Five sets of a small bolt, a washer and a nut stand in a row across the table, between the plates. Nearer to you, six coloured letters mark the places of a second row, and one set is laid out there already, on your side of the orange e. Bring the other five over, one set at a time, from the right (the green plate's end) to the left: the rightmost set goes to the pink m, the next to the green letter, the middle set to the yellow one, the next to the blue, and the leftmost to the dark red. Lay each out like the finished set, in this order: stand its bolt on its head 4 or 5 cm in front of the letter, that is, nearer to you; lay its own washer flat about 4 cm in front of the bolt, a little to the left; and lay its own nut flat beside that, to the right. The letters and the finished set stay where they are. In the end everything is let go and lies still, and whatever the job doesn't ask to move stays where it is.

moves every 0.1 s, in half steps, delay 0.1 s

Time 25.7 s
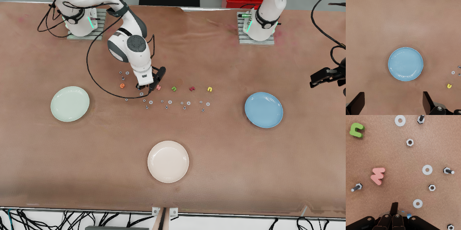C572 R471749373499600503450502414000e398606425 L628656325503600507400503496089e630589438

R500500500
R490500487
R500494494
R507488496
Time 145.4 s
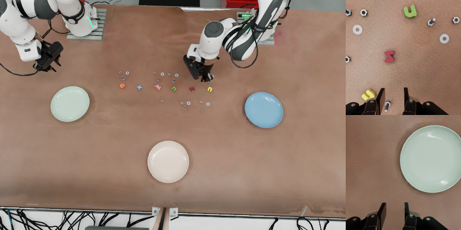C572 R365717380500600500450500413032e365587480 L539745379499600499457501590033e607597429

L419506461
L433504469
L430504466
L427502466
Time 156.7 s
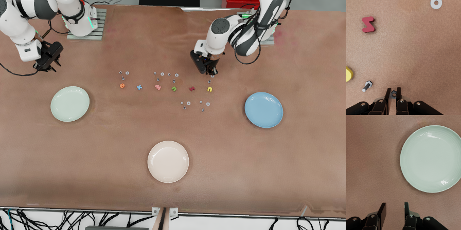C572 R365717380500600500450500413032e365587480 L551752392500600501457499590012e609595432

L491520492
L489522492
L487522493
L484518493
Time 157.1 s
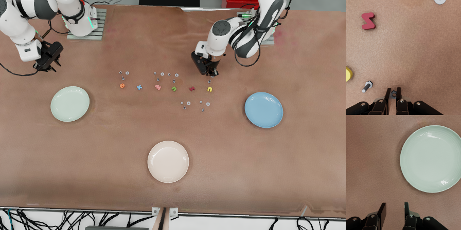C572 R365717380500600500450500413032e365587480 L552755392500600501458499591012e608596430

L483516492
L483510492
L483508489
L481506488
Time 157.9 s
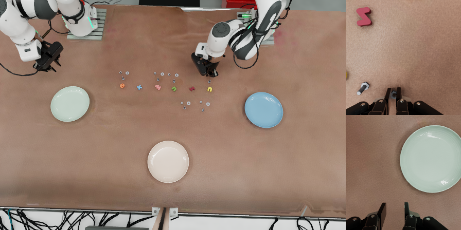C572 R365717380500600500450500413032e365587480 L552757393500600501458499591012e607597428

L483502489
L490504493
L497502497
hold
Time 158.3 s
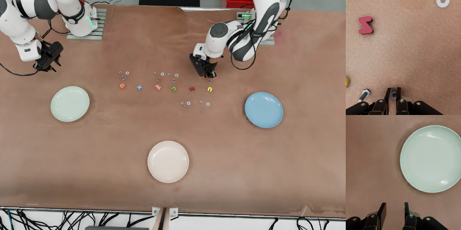C572 R365717380500600500450500413032e365587480 L550757391499600500457500590012e606598427

L504498501
L500500500
hold
hold
hold
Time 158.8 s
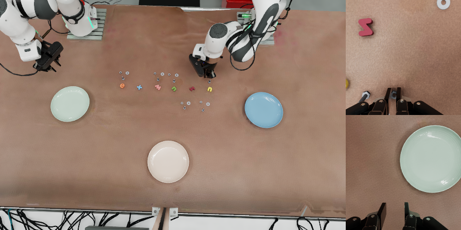C572 R365717380500600500450500413032e365587480 L549757391499600500457500590012e606598427

hold
L504500501
L504498501500500500521
L504498501500500500521
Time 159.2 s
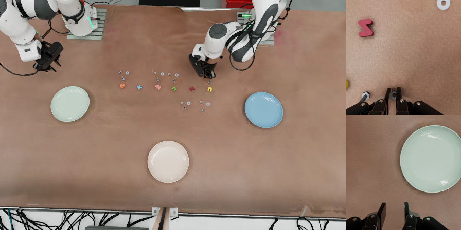C572 R365717380500600500450500413032e365587480 L549757391499600500457500590012e606598427

L504496501500500500521
L503494503500500500510
L501476501
L501458501
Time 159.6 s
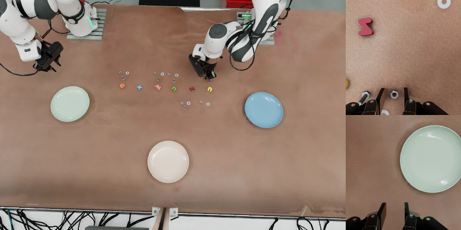C572 R365717380500600500450500413032e365587480 L549757391500600500457500590033e606598427

L496434493
L493414485
L484418459
L475432437
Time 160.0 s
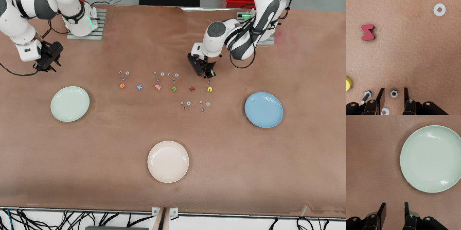C572 R365717380500600500450500413032e365587480 L547751389501600500457500590033e607596429

L472452434
L462472430
L456486427
L449498420506502503500
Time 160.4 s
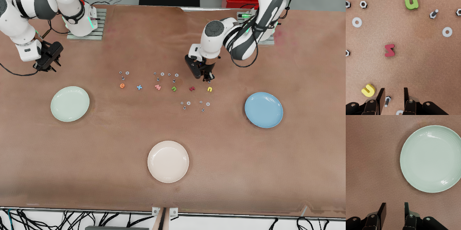C572 R365717380500600500450500413032e365587480 L543744379501600497456503590033e608596429

L459506439507502504500
L456510436506502503500
L455510432506502503500
L449504420
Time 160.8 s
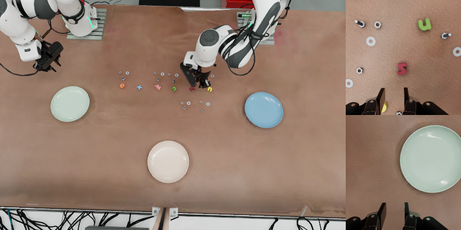C572 R365717380500600500450500413032e365587480 L537745369501600499455501589033e606600423

L459502436503504503500
L456502433501506501500
L453502430501506501500
L450500428501506501500
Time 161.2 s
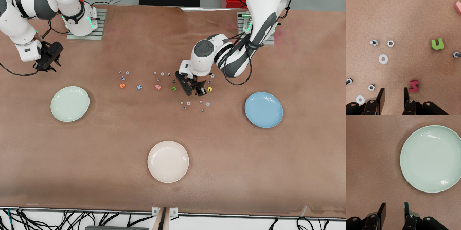C572 R365717380500600500450500413032e365587480 L532745359501600500455501589033e603605417

L455500437501506501500
L458506446501506501500
L464510454501506501500
L467512460501506501500
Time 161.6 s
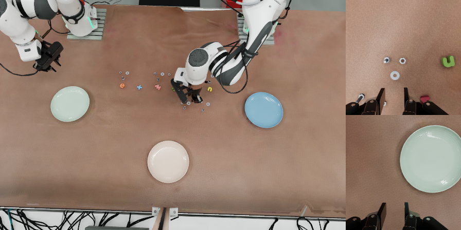C572 R365717380500600500450500413032e365587480 L527746351501600500455501589033e600610412

L470510465501506501500
L474508469500506503500
L475504474500506503500
L480502478500506503500
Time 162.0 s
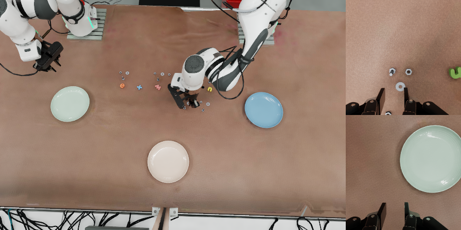C572 R365717380500600500450500413032e365587480 L524748346501600500455501589033e598614409

L481500479501506501500
L481500479501506501500
L480500481501506501500
L484498485500506503500
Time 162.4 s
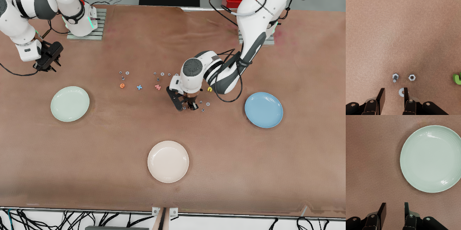C572 R365717380500600500450500413032e365587480 L523749344502600500455501589033e597616408

L487498490500506503500
L490496493501506501500
L490494496501506501500
L490492496500506503500
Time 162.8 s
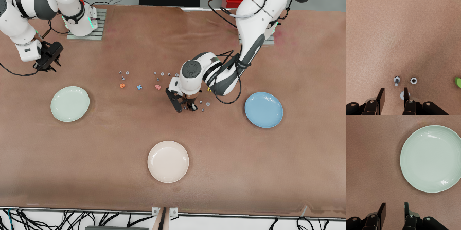C572 R365717380500600500450500413032e365587480 L522750343502600500455501589033e597617407

L490492496502506504500
L491494497
L493496499
L496498502
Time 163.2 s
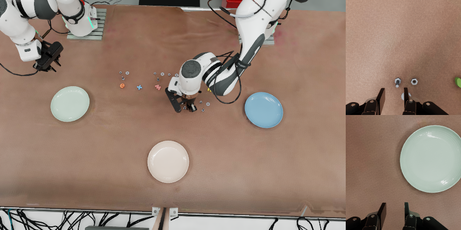C572 R365717380500600500450500413032e365587480 L521749342501600499457501590033e597618407

L496500504
L497502506
L497500506
L496500504
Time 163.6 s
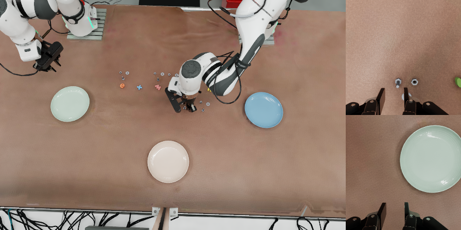C572 R365717380500600500450500413032e365587480 L521749342501600500457501590033e597618407

hold
hold
hold
hold
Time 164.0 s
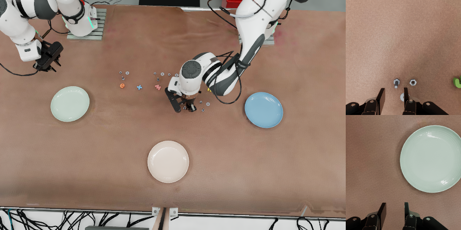C572 R365717380500600500450500413032e365587480 L521749343500600501457500590033e597618407

hold
hold
hold
hold
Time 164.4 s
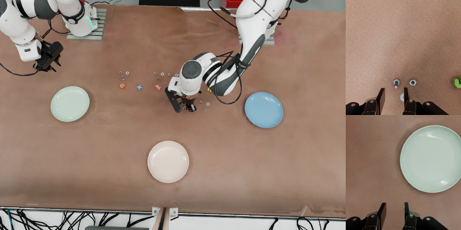C572 R365717380500600500450500413032e365587480 L521749343500600501457499590033e597618407

hold
L499510501
L496518502
L496520502
L494522500
L493522496
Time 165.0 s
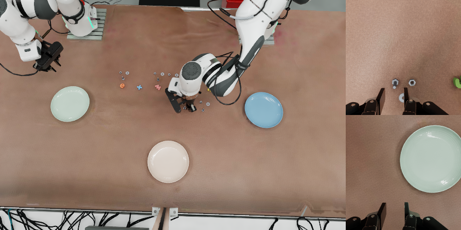C572 R365717380500600500450500413032e365587480 L521751343500600502457498590033e597619406

L493520496
L494520494
L496518493
L496516493
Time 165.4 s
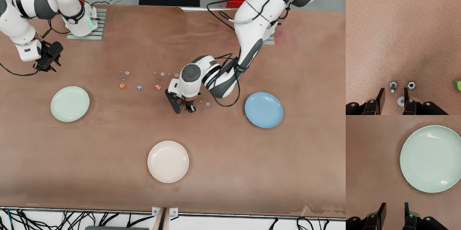C572 R365717380500600500450500413032e365587480 L521754344500600503457497590033e596620405

L497510492
L497506492493500499500
L498504490493500499500
L498502490493500499500
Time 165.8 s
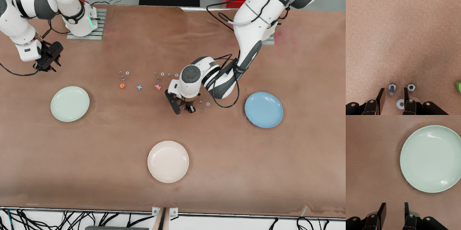C572 R365717380500600500450500413032e365587480 L520755344500600503457497590033e596621405

L498502490493500499500
L500502492494500497500
L501502493494500497500
L501502493
L500502494
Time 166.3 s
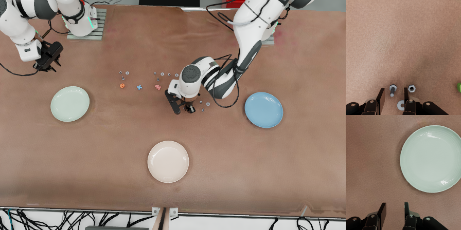C572 R365717380500600500450500413032e365587480 L520755343500600502457498590033e596621405

hold
hold
hold
hold
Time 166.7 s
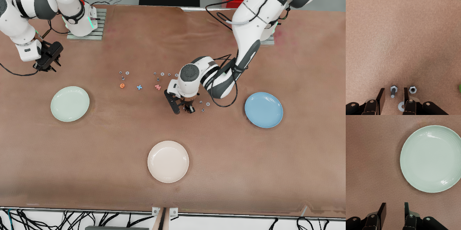C572 R365717380500600500450500413032e365587480 L520755343500600500457500590033e595621405

L503500500500500500468
L501500501500500500468
L501500501500500500470
L501500501500500500486
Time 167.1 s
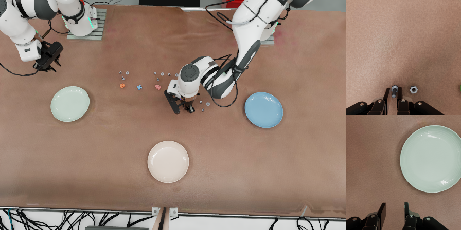C572 R365717380500600500450500413032e365587480 L520755343501600500457500590004e595621405

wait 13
L501486501
L501472501
L493448507
L486426512
L464428529
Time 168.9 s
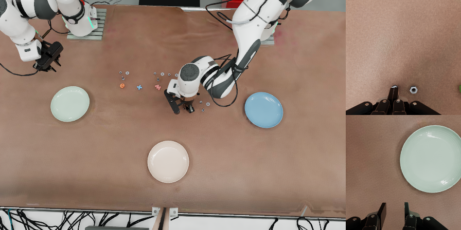C572 R365717380500600500450500413032e365587480 L519753343500600499457501590004e595620406

L449438548
L445456555
L436472558
L431482558
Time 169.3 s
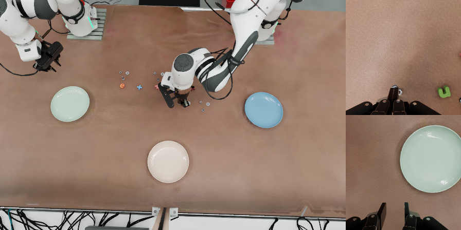C572 R365717380500600500450500413032e365587480 L510746349499600499457501590004e593618409

L432486554
L428488552
L423494551
L423498548
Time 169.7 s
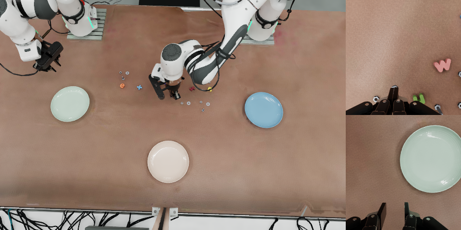C572 R365717380500600500450500413032e365587480 L501745357499600498457501590004e589618412

L420500548
L418502548
L420500546
L419500547
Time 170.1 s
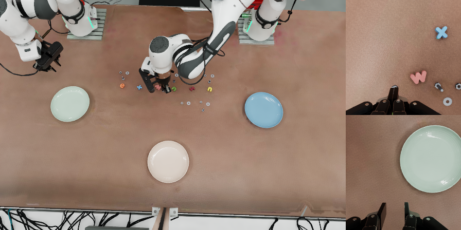C572 R365717380500600500450500413032e365587480 L489745366499600499457501590004e583622414

L416500547
L420498546
L418500546
L416500547
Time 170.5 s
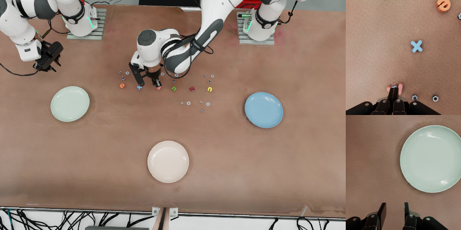C572 R365717380500600500450500413032e365587480 L477745374499600499457500590004e577627417

L419500544
L422506544
L427510538
L441512530
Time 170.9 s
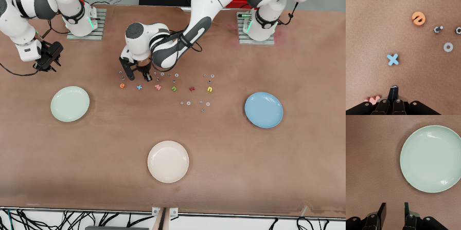C572 R365717380500600500450500413032e365587480 L466745382499600499457500590004e571633419

L455522518
L469528509
L480526503
L489526500
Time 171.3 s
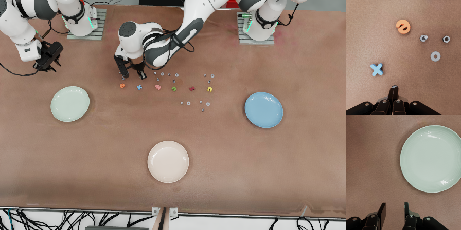C572 R365717380500600500450500413032e365587480 L461749385499600500457500590004e567638421

L493522499
L493516499
L493514499
L492512500
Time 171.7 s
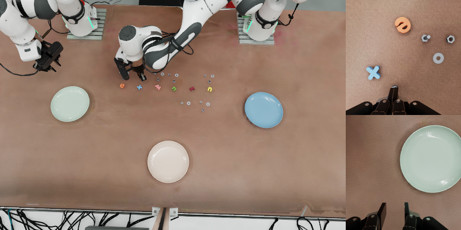C572 R365717380500600500450500413032e365587480 L461753385500600500456499590004e566641420

L492510500
L490510499
L490506499
L490506499
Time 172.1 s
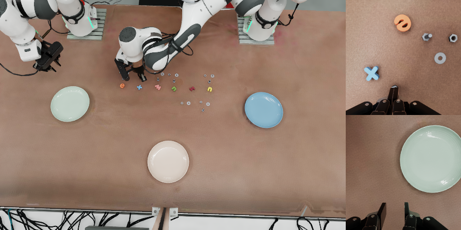C572 R365717380500600500450500413032e365587480 L461755385500600501456500590004e566642420

L490504499
L489502497
L491502497
L491502497
L490502499
L490502499
L492502500
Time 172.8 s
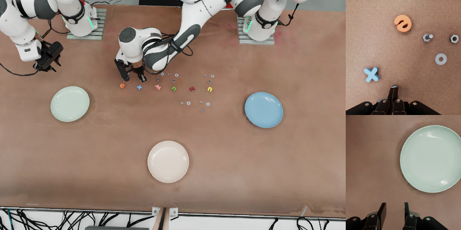C572 R365717380500600500450500413032e365587480 L461755384500600500456500590004e565643420

L496502502
hold
L504502501
L504502501
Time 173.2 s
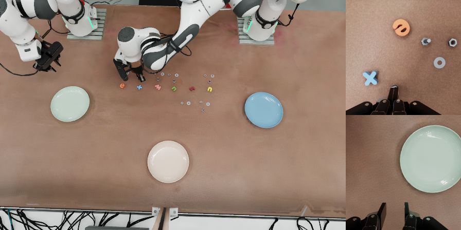C572 R365717380500600500450500413032e365587480 L459755384500600500456500590004e565644421

L504502501
L504502501
L504502501
L504502501
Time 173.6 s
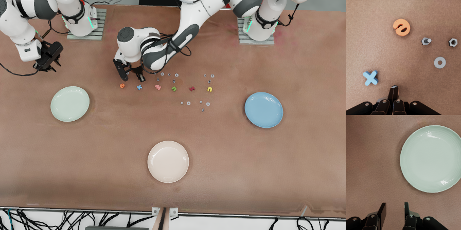C572 R365717380500600500450500413032e365587480 L460755384500600500456501590004e565645421

L504502501
L504502501
hold
L504500501503502500529
L504498501503502500529
L504498501503502500528
L497490500501500501516
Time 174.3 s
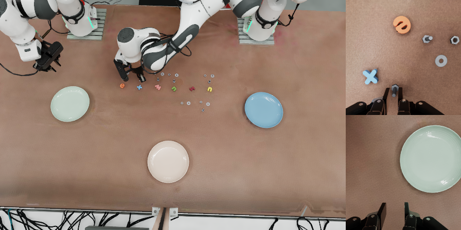C572 R365717380500600500450500413032e365587480 L461756384502600500457501590023e564645421

L494468500
L493446499
L508430491
L525418485
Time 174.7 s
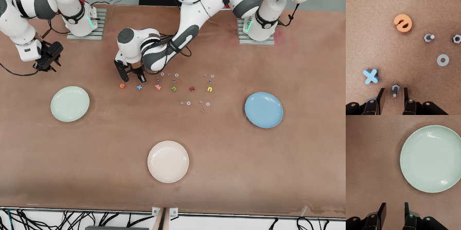C572 R365717380500600500450500413032e365587480 L461755384502600500457501590032e565644420

L552426475
L579440470
L586456474
L590466475504500504500
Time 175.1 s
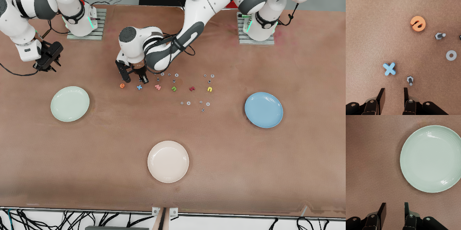C572 R365717380500600500450500413032e365587480 L467749378503600499457502590032e568639419

L589470480504500507500
L586472483503502508500
L587472481503502508500
L589470480502500507500
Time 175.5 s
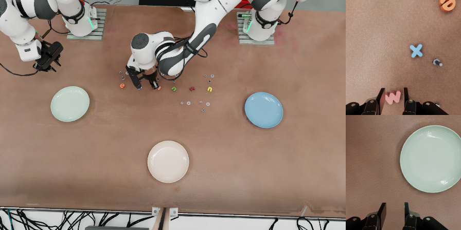C572 R365717380500600500450500413032e365587480 L481749370504600499457502590032e576630415

L584468481502500507500
L584468481502500507500
L586468480502500507500
L583470480502500507500
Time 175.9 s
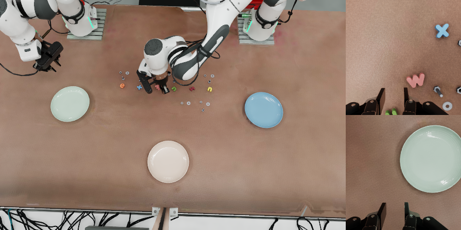C572 R365717380500600500450500413032e365587480 L492749365504600500457502590032e582625413

L584470478502500507500
L586470477500500508500
L583470477500500508500
L584470476500498508500
